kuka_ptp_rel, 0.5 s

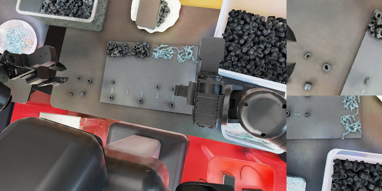R joints 60 -100 -62 -149 -164 25 -77, 270 -213 181, 20 2 -98, 7 -100 -1, 94. L joints 20 70 9 -158 9 85 -58, 256 275 82, 11 -22 -97, -90 -43 0, 31. Camera 181 -170 850, 7 18 -98, 19 -97 -16

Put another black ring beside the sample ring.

R: PTP_REL {A1 -5.23, A2 -0.51, A3 5.25, A4 -0.07, A5 -0.01, A6 -0.32, A7 0.92}
L: PTP_REL {A1 -40.84, A2 5.08, A3 -36.47, A4 2.16, A5 24.79, A6 4.06, A7 18.15}
L: GRIP(30.1)
